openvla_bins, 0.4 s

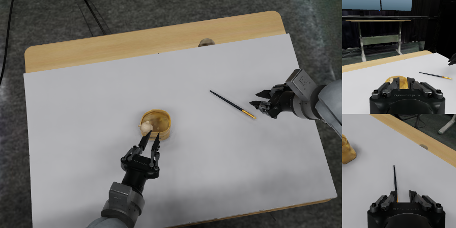R 223 -40 1131, -42 -7 90, 64 -73 24, 27. L -42 50 1041, 29 -70 65, 96 26 -14, 19. Camera 1137, 0 -33 -94

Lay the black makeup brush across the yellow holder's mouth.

108 130 159 118 130 108 65 88 127 117 114 119 119 49
